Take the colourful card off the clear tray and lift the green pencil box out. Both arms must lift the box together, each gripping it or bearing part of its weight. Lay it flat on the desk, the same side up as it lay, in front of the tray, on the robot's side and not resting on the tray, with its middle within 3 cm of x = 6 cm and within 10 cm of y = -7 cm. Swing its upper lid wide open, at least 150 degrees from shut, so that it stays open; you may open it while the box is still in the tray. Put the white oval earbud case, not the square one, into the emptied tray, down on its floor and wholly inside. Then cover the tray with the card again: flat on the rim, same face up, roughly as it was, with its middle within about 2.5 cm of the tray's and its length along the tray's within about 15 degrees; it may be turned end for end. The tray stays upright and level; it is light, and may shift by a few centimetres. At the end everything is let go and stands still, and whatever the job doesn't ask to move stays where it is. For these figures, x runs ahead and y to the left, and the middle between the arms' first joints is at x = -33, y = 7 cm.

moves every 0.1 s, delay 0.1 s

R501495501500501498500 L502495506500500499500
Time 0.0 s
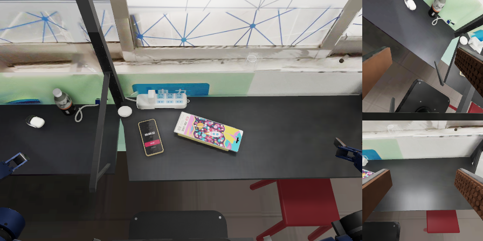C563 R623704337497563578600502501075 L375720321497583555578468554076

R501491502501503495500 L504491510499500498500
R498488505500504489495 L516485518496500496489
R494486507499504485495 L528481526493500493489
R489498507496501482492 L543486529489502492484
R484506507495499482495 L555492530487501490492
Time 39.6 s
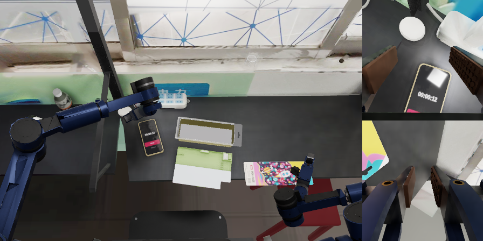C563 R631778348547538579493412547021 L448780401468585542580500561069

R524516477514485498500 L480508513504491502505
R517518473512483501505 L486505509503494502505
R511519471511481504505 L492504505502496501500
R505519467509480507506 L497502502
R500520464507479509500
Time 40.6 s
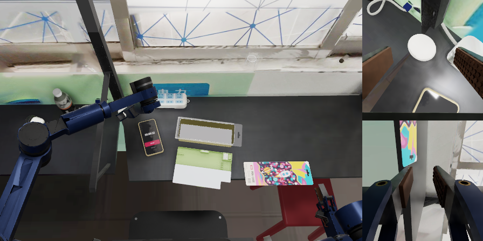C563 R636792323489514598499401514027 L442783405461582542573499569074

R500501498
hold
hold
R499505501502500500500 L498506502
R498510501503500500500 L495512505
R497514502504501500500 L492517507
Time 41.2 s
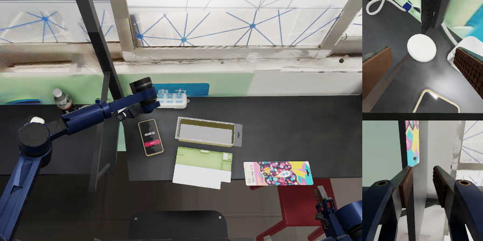C563 R636795323489512599499401512027 L441785406461582542573499569074

R497516503505502500500 L491521509
R496512507503501501500 L492520507
R497506509 L493517505
R499502512 L495515504
R499501513 L496515503
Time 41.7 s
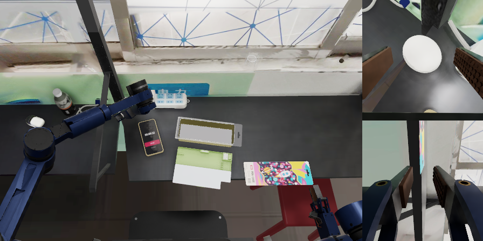C563 R635799326490507599500400508027 L437794410461582542573499569074

R499500512 L497513503
R499500510 L497511502
R499500505501500500485 L498506501500501500478
R500500501501500500485 L499501500500501501478
R500501500500500500489 L500500500500500501484
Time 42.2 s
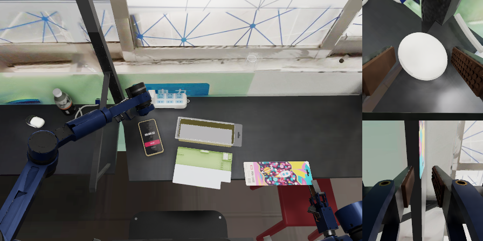C563 R635800330490507599500400507012 L436798411461582543573499568053

hold
hold
hold
R500498500500500500488 L500500500500500500489
R500497500500500500488 L500500500500500500489
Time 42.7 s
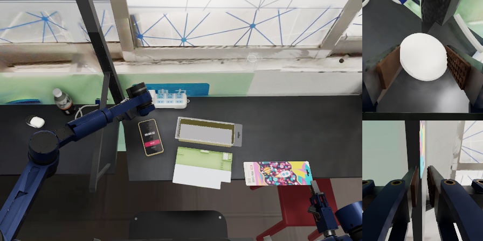C563 R635800330490507599500400507008 L436798411461581543573500568053

R500496500500500500495 L500500500500500500490
R500495500
R501497500
hold
hold
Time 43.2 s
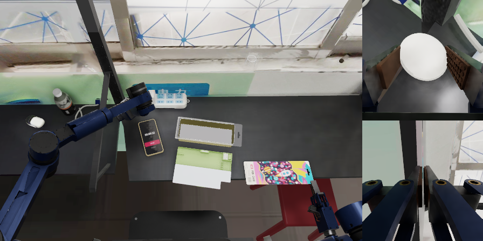C563 R635798331490507599500400507002 L436798411461581543573500568053

hold
R500496500 L502492498
R500492500 L504484495
R500486500 L508472492
R500482500 L511463490
R501481501 L519466490500503500490
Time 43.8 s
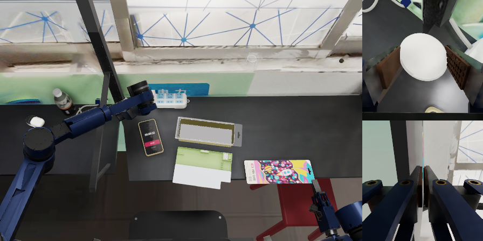C563 R634793331490507599500400507002 L439788407460582542573500568053

R501481501 L525473490500507499490
R500481501 L540485487500515499490
R498482501 L551494486500521500490
R496484503 L558498484500523500490
R495486504 L559499484501523500490
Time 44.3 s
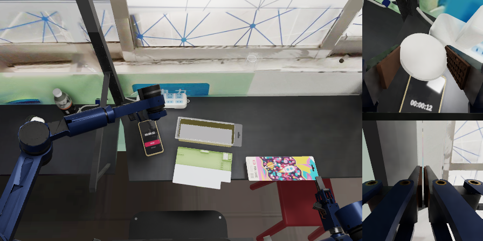C563 R633783331491507599500400507002 L461781401475582551589500545053

R494487505 L560500483501523500490
R492488506 L561500482500524500490
R490490508 L561500483500524500490
R489491509 L560500483500523500490
R488492510 L556500483500522500490
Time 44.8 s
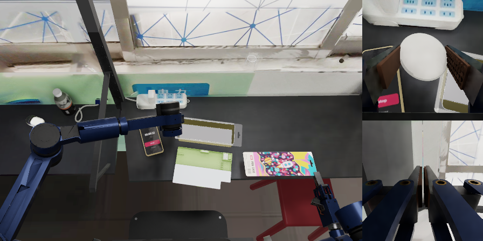C563 R629777334490507599500400507002 L494781392499582558600500501053

R486493510 L552500484500520500490
R485494511 L543502487500514500490
R485494511 L536503489500508500490
R485494511 L533505489500504500490
R486495511 L533507488
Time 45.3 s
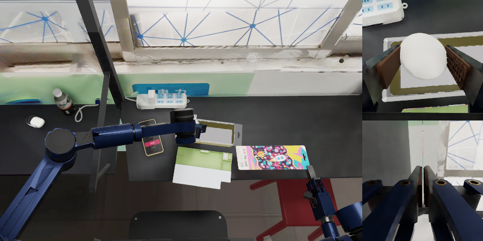C563 R621774340491507599500400507002 L516782387512581557598500479053

R490496508 L525506490
R493497505 L516504493
R497499502 L507501498
L502500499
hold
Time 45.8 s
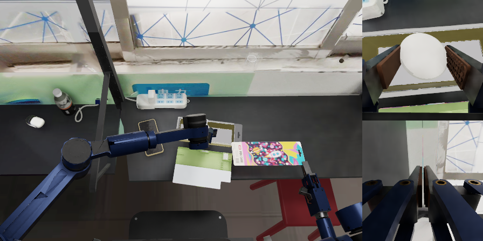C563 R618773342490507599500400507002 L523784384512582557598500478053

hold
L499507501
L498514502
L498521501
L499525500
L500523499
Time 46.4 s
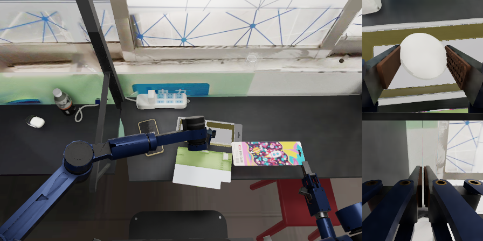C563 R618773342490507599500400507002 L523792385512581557598500478053

L500518499
L500512499
L500509499
L500505499500501500514
L500502499500501500506
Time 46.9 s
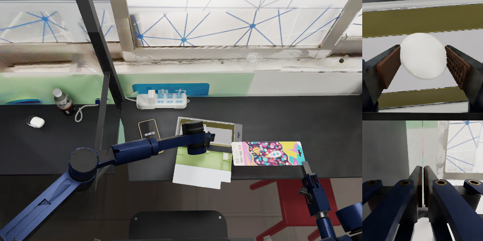C563 R618773342490507599500400507002 L523798385513581557598500478054

hold
hold
hold
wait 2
L500499500500500500512
L500499500500500500512
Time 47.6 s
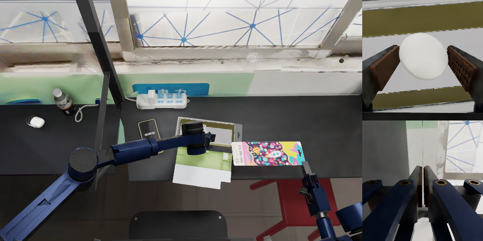C563 R618773342490507599500400507002 L523798385513581557597500478060

R493500505 L500492498500500500509
R486500509500502500499 L499485496
R474500516502503500499 L498473494
R465500521502503500499 L498464492
R461500524502504501499 L491462494
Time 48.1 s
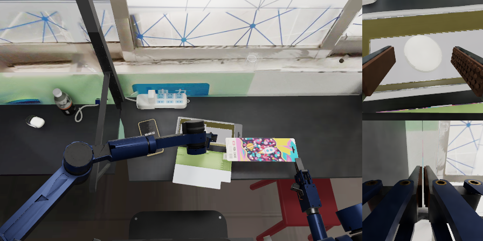C563 R609773348494506600499400506002 L522788381513582556597500478069

R460500524502504501499 L485464495
R459500524502504501499 L470468498
R459500524502504501499 L458471500
R460500523503503501499 L451475503
R461501522503503501499 L449477503
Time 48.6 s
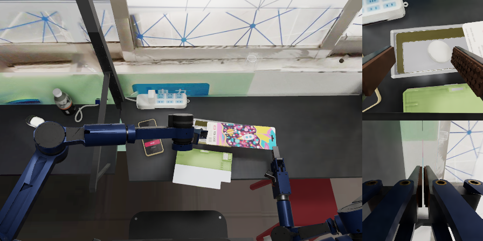C563 R590774359501502600499400502002 L508774379513582556597500477069

R462504520502503501499 L456481502
R464507518 L464485502
R467510514 L476490502
R470512511 L485493502
R478509507 L493496501
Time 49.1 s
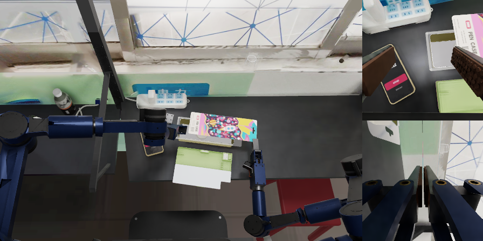C563 R571778368505500600500400500002 L490766379513581557597500478069

R485506505 L498499501
R493503502
R497501500
hold
hold
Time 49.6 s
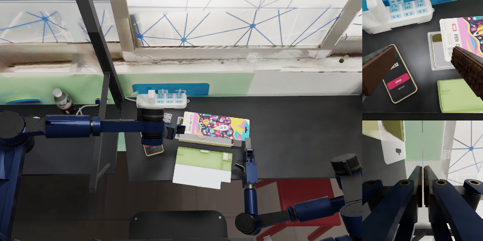C563 R567780369505500600500400500002 L489765379513581557597500478069

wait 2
R500500499496500500499
R500501498491500501499
R501500498489500502499
R500500498488500502499
R500500498488499502499
R500500498488499502499
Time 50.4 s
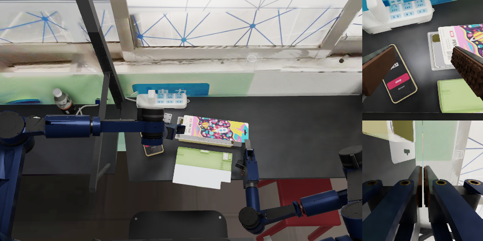C563 R567781368504520598503402520002 L489765379513581557597500478069

R501502499493500501499
R501504501497500500499
R500503500499500500514
R500501500500500500508
R500500500500500500506
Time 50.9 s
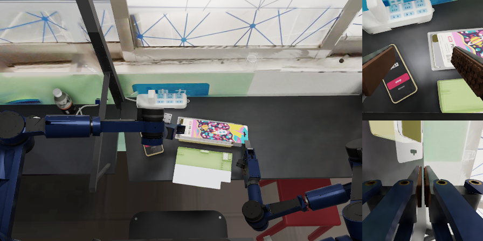C563 R567782367504527596503404527009 L489765379513581557597500478069

hold
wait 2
R500504499500500500506
R500507499500500500506
R500510498500500500512
R500512497500500500509
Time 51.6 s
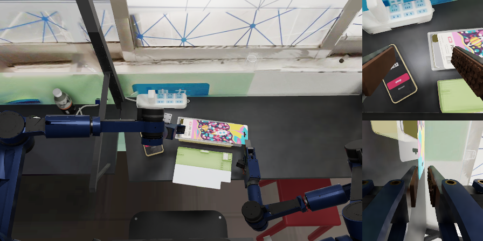C563 R567784367504527596503404527015 L489765379513581557597500478069

R500510498500500500506
R500506499
R507503499
R514501498
R521500499
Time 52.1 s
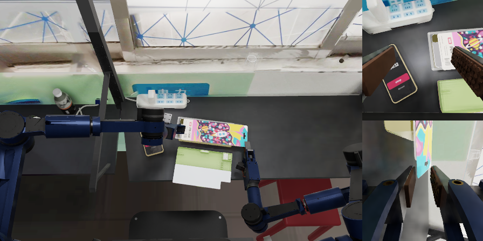C563 R569788367503527596503404527020 L489765379513581557597500478069

R523500501
R514501512500496501487
R505502521500493502487
R500500519500495501484
R495499512501497500500
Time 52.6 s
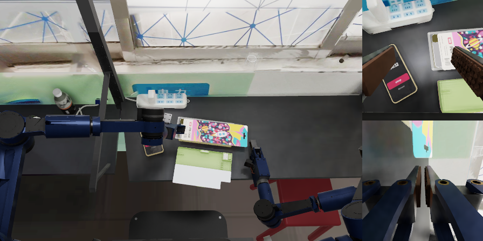C563 R575788372496527596503404528000 L489765379513581557597500478069

R489499507
R486500504
R484500503
R486500503
R494499501
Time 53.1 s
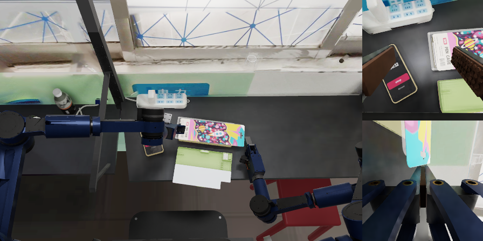C563 R568788375495527596503404527000 L489765379513581557597500478069

R501498499
R514491493
R523485487
R529478481499500500514
R529473477499500500513
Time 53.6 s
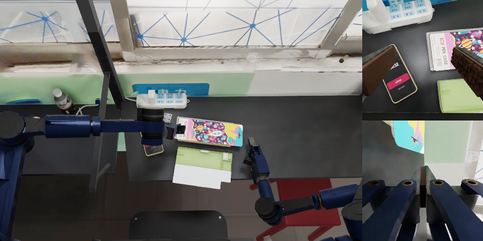C563 R575782370494527596504404528000 L489765379513581557597500478069

R527473477500501499525
R524475478500501499516
R516482484500500500514
R510489490500500500507
R505496496500500500505
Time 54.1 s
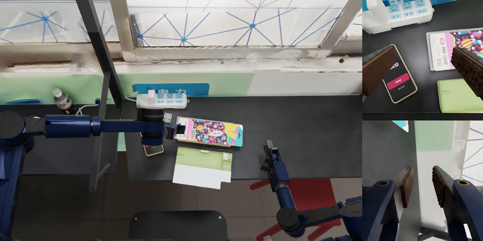C563 R585771361495527596503404528027 L489765379513581557597500478069

R502499499
hold
hold
hold
hold
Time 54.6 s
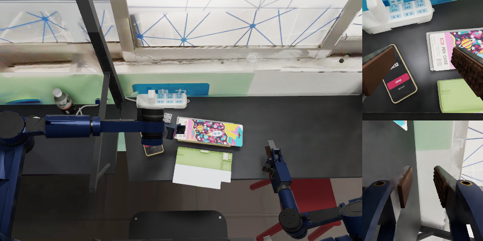C563 R586771360495527596503404527028 L489765379513581557597500478069

hold
hold
hold
hold
hold
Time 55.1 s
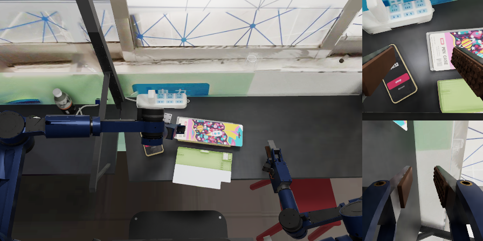C563 R586771360495527596503404527028 L489765379513581557597500478069

hold
hold
hold
hold
hold
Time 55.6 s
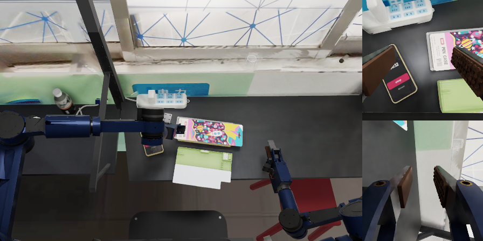C563 R586771360495527596503404527028 L489765379513581557597500478069

done
